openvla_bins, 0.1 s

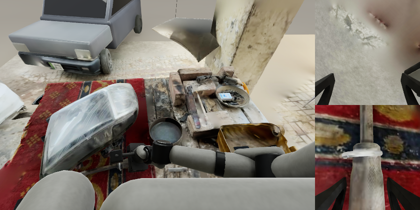R -116 244 657, -50 55 67, -20 -82 53, 55. L -478 578 511, -33 79 52, 71 -16 69, 89. Base. Camera 666, -1 -69 -72

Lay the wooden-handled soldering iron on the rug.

128 128 128 128 128 128 165 128 128 128 128 128 128 253 128 128 128
